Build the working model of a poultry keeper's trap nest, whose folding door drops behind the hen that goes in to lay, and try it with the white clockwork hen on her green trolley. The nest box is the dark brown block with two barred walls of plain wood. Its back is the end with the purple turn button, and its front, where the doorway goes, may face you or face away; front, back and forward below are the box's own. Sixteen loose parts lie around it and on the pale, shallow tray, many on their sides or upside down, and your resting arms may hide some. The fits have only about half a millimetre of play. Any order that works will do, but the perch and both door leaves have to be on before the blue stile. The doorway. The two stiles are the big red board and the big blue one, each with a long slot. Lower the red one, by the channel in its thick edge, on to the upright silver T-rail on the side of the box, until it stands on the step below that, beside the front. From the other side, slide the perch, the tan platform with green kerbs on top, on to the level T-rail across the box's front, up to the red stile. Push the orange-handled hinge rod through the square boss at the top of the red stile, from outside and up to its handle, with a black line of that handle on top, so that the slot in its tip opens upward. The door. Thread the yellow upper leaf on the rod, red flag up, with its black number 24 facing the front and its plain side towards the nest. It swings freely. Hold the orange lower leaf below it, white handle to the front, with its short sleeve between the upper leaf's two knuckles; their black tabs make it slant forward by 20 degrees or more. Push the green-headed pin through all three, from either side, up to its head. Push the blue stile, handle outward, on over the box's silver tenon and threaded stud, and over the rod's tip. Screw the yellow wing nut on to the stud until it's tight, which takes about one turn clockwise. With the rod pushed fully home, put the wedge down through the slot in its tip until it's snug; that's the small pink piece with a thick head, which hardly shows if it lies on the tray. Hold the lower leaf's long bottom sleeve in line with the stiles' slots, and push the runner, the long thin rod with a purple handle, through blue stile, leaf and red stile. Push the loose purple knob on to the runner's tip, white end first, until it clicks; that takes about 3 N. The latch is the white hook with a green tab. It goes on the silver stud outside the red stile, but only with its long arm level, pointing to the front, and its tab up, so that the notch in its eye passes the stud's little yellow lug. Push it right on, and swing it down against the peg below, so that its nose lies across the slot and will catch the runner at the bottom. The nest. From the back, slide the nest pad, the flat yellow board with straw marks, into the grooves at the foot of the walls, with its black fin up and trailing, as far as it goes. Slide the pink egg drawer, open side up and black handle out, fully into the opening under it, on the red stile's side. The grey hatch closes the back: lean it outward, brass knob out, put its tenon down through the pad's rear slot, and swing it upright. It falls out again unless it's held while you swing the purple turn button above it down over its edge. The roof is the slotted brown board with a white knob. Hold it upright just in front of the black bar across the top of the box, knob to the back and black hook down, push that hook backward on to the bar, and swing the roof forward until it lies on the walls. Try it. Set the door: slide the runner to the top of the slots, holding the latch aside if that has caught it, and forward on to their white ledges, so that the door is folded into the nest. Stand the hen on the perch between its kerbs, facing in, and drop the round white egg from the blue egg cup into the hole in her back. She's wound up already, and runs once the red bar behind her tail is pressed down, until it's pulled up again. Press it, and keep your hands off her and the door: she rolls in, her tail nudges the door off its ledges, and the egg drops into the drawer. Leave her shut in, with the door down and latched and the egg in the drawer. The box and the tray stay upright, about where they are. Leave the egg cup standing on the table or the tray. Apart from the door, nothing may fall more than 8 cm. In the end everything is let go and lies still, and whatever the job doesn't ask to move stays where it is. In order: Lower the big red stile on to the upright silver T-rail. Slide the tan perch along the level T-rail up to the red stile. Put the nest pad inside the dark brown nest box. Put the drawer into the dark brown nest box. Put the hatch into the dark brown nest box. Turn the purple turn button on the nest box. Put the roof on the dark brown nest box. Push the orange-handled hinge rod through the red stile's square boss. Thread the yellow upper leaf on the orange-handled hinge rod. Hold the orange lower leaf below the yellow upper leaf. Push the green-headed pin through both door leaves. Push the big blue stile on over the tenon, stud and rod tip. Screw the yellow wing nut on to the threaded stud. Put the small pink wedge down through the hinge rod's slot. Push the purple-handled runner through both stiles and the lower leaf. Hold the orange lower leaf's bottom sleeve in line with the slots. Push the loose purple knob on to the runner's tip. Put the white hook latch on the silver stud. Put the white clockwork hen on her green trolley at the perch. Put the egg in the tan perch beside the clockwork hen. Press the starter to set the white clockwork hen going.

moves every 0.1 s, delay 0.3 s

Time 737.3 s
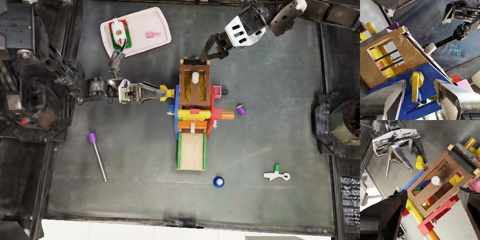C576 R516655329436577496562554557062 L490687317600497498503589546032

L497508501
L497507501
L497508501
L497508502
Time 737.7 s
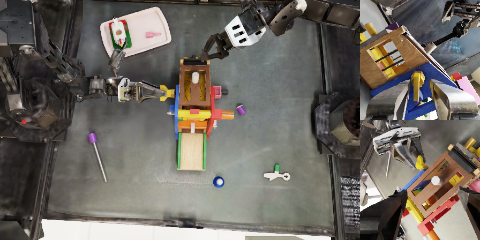C576 R516655329436577496562554557062 L490687317600498497503589546030

L497508502
L497508502
L497508501
L497507501
L497508502
L497508502
L497508502
L497508501
L497507501
L497507501
L497507502
L497508502
L497508502
L497507501
L497508501
L497507501
L497508502
L497508502
L497508502
L497509501
L497510501
L497510502
L497509502
L497507502
L498506501501500502495
L498507501501500502495
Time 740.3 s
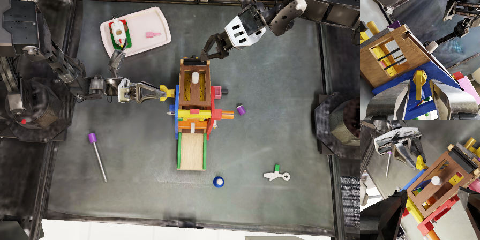C576 R516655329436577496562554557062 L490688317600498497503589546030

L498505502501500501490
L498505502501500501490
L498504502501499501490
L498504502501499502491
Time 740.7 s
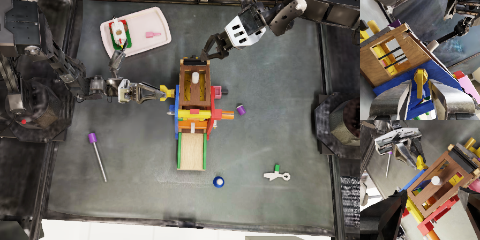C576 R516655329436577496562554557062 L489689316600498496503589546022

L499504501501500502493
L498505501501500502495
L499504502501499502495
L498505501501499502495
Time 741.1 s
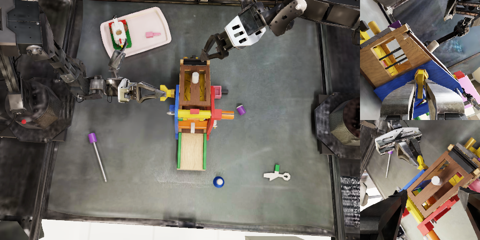C576 R516655329436577496562554557062 L489688317600498497503588547009

L498505502501499502495
L498505502501499502505
L498506502
L498506502
L499506502
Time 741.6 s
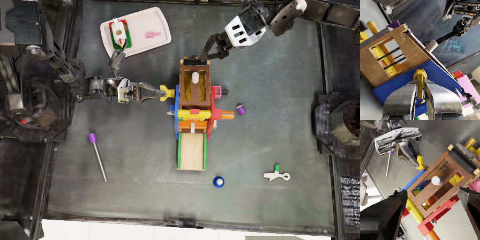C576 R516655329436577496562554557062 L489688316600497496504588547007

L498506502
L498507502
L499506502
L498506502
L498507502
L499506502
L499506502
L498506502
L498506502
L499506502509499502490
L499505503517499501493
L499505502522498501493
L499504502523498501493
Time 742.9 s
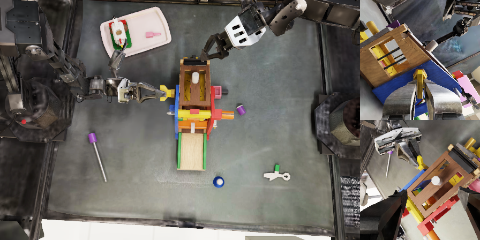C576 R516655329436577496562554557062 L489688317600497496504587550007

L498504502523498501493
L498503503523498501493
L498503503523499500493
L499504503523499500493
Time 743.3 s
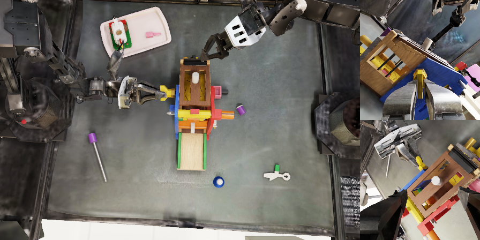C576 R516655329436577496562554557062 L490688316600498497504569572007

L498504503523499500493
L498505502523498500493
L499504503523498500493
L499504503522498500493
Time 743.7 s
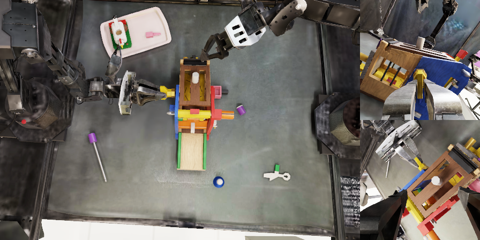C576 R516655329436577496562554557062 L490688316600498497504545589007

L499504503522498500493
L498504503523499500493
L499504503523499500493
L499504503523499499493
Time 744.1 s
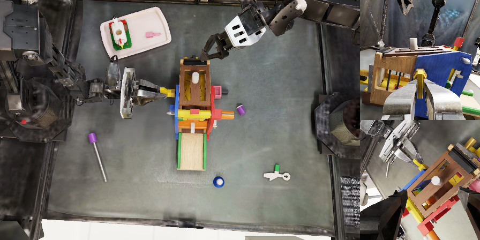C576 R516655329436577496562554557062 L490688316600498498503518598007

L499504503522499499493
L499504503522499499493
L499504503522498500493
L499502503522498499493
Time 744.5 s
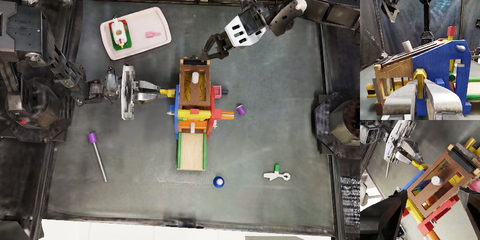C576 R516655329436577496562554557062 L490689316600498497503488599007

L499503503523498499493
L499503503523499500493
L499503503522499500493
L500503503522499500493
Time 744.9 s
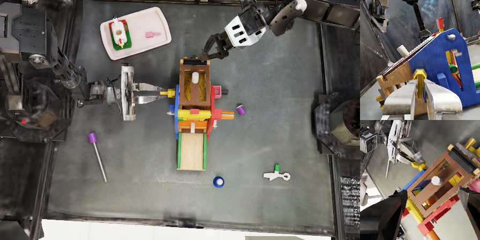C576 R516655329436577496562554557062 L490689316600497497501459591007

L500503504522499499493
L499503504522499499493
L499503504522498499493
L500502504521498499493
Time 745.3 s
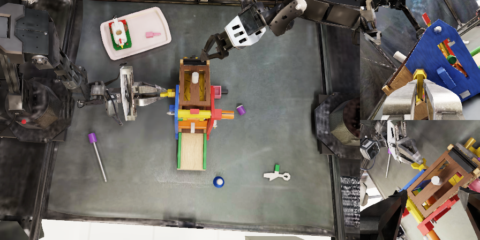C576 R516655329436577496562554557062 L490689316600497497501434575007

L500502503521499499493
L499503503522499499493
L499503503522499499493
L499502504522499499493
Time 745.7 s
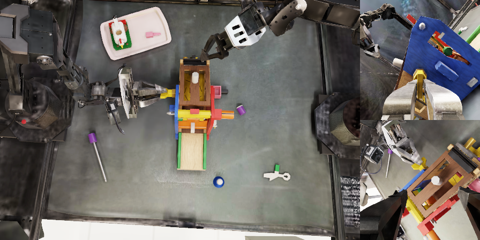C576 R516655329436577496562554557062 L490689316600497497499415553007

L499502504521499499493
L499502504521499499493
L499502503521498499493
L499501504521498499493
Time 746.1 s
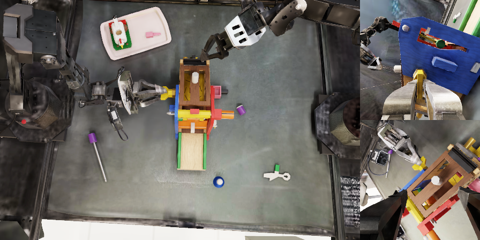C576 R516655329436577496562554557062 L490689316600497496498403525007

L499502504521499499493
L499502503522499499493
L499501504522498499493
L500500500500500500493
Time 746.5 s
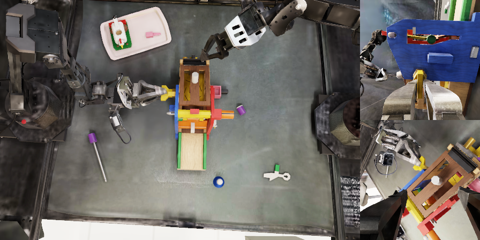C576 R516655329436577496562554557062 L490689317600497496497400497007

L500500500500500500493
hold
hold
hold
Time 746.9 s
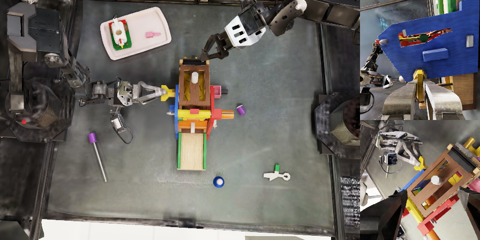C576 R516655329436577496562554557062 L490689317600497496496401484007

hold
L500499501500500500525
L500500501500500500525
L500500500499500500519
hold
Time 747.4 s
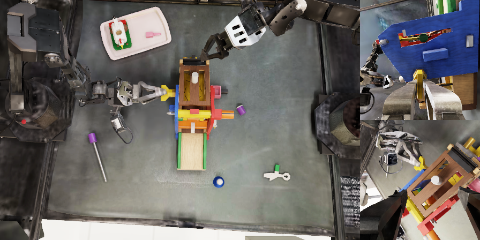C576 R516655329436577496562554557062 L490689317600497496496402482013

hold
hold
hold
L489501502
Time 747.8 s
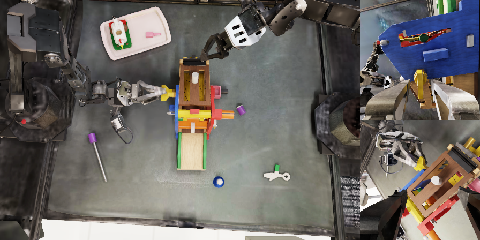C576 R516655329436577496562554557062 L490689317600497496496402482032

L478502504
L477502509496497502500
L482502513493495502500
L493499519488493502500
L501496526484491502500
L506492531482490501500
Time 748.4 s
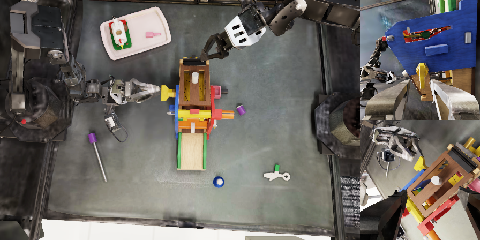C576 R516655329436577496562554557062 L485688319600495498495401485032

L508490532482489500500
L508489533482489499510
L508488531481489498510
L507487531481489497506
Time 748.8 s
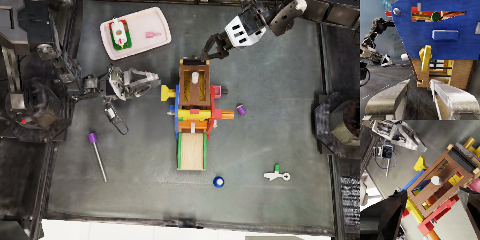C576 R516655329436577496562554557062 L486686328599497510496400507032

L506487531481489496500
L504487530482489495500
L503486530482490495500
L502485528481490494500
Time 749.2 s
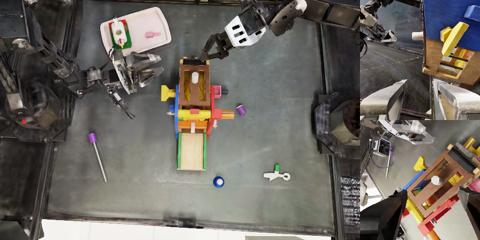C576 R516655329436577496562554557062 L487682338597497523490405530042

L501485528481490493500
L501485527482491493500
L500486526482491493500
L499485525482491492500
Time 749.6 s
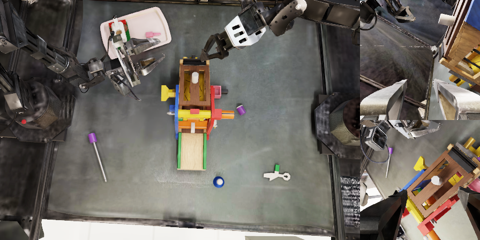C576 R516655329436577496562554557062 L487677347594496535478416550042

L499484523482492491500
L498485523482492491500
L498485523482492491500
L498484521482492490500
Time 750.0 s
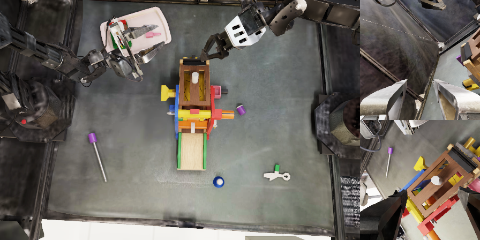C576 R516655329436577496562554557062 L487673355589496545465432564042

L497484520482493489500
L497484519482493489500
L496484519483493489500
L497484517483494489500
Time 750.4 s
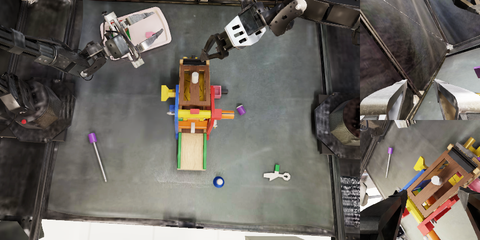C576 R516655329436577496562554557062 L485668362585497553451454574042

L496485516483494489500
L496484515483495488500
L496484514483495488500
L496484514483495487500
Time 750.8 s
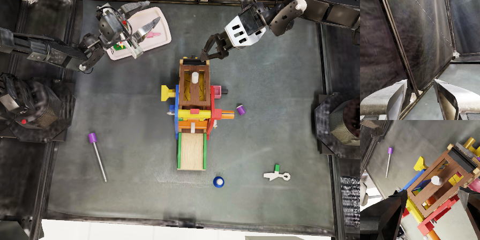C576 R516655329436577496562554557062 L482663367580498560441479578042

L497484512483495488500
L496484511484495488500
L496483511484496487500
L498486510484497487500
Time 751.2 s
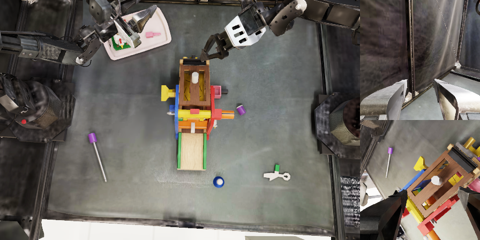C576 R516655329436577496562554557062 L480659371576499565435506576042

L499488510484497488500
L503494507486499492500
L506499505488500495500
L508502505489500496500
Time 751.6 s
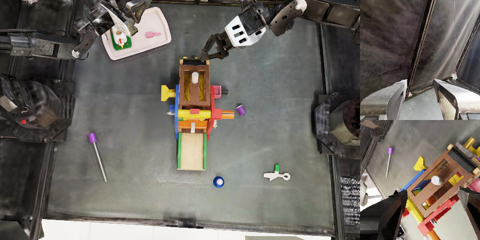C576 R516655329436577496562554557062 L478654374573500569435533568042

L507501504492500497500
L505501503496501499500
L504500503
L504499502
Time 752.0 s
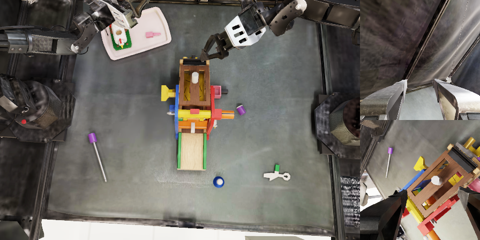C576 R516655329436577496562554557062 L479655375573505569438548562042

L504498502
L504498502
L504498502
L504498502
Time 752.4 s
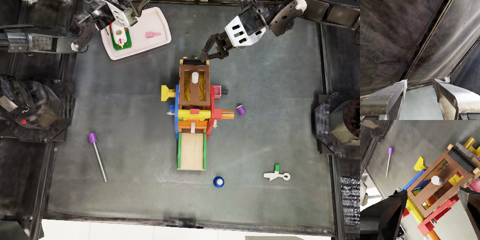C576 R516655329436577496562554557062 L479655375573506568438549562042

L504498502
L504498502
L504498502
L504498502
L503500502
L503500502
L502500502
L503500501
L503500501
L503500501
L502499501
L502499502
L502500501
L502499501
L502500501
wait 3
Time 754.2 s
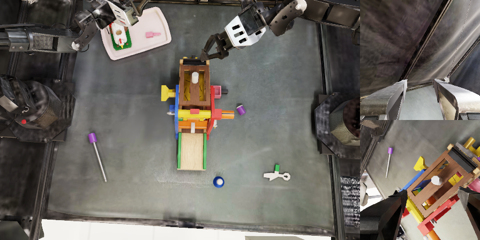C576 R516655329436577496562554557062 L480655375573506568439549562042

L506507502493500500500
L509513503485501498500
L510518502480501497500
L509518503479500497500
L510519502479500498500
L509518502478499497500
L508518501478498497500
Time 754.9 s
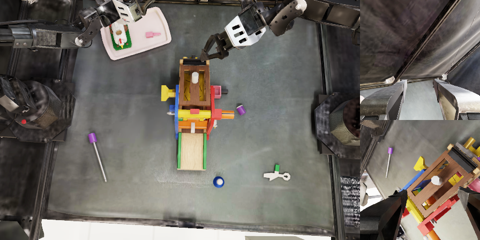C576 R516655329436577496562554557062 L483660376574517565441563551042

L507518501479497498500
L506517501479497498500
L505518501478496498500
L503517502479495499500
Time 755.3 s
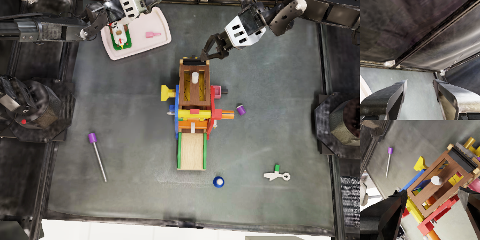C576 R516655329436577496562554557062 L486667377574530560444577530042

L503516501480495500500
L502515501480494499500
L501515501480493499500
L500515501480493500500
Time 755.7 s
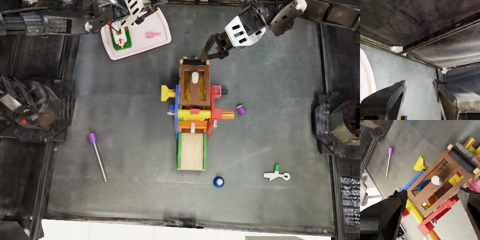C576 R516655329436577496562554557062 L487673378572544554445583505042

L499515501480492500500
L498514500480492501500
L497513501479491500500
L497513501480490500500
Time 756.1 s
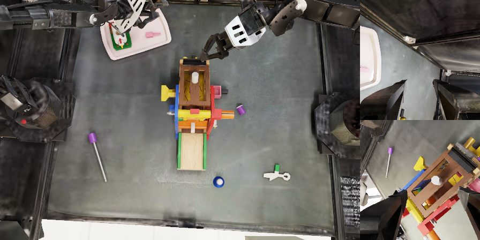C576 R516655329436577496562554557062 L487679378568556548447582479042

L496513501480489500500
L495511500481488501500
L495511500481488502500
L494511500482488503500
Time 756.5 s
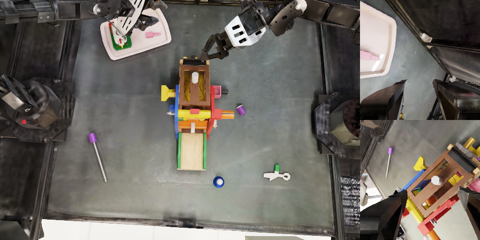C576 R516655329436577496562554557062 L486685378562567541451574454042

L492510501483488503500
L492510501483488503500
L491509501483487504500
L490509500483486504500
